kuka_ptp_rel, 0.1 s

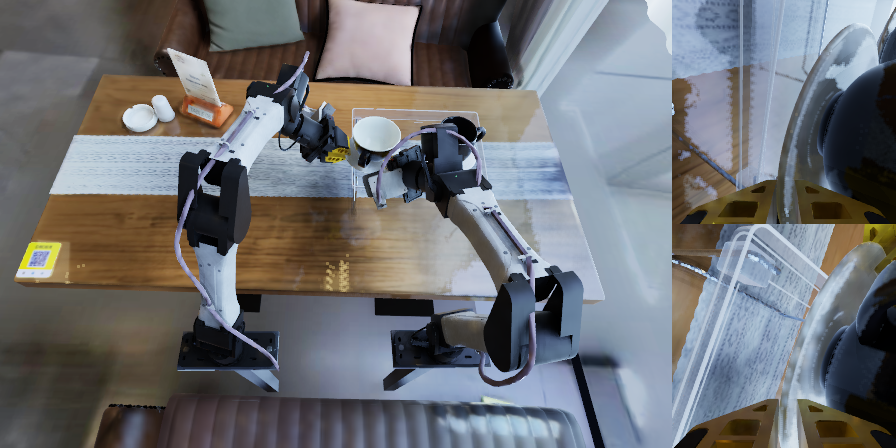R joints 11 73 54 -26 -16 -103, 348 -119 186, 62 40 -67, 59 33 74, 7. L joints -17 117 104 -58 50 -31, 397 -21 184, -2 -79 -61, 10 -61 78, 6. Camera -152 22 873, 47 -3 -88, -1 -100 2

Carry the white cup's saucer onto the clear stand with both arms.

R: PTP_REL {A1 -1.28, A2 0.43, A3 -0.47, A4 0.69, A5 -1.11, A6 -0.74}
R: GRIP(0.0)
L: PTP_REL {A1 -0.58, A2 0.58, A3 0.20, A4 1.02, A5 -0.40, A6 -0.86}
L: GRIP(0.0)
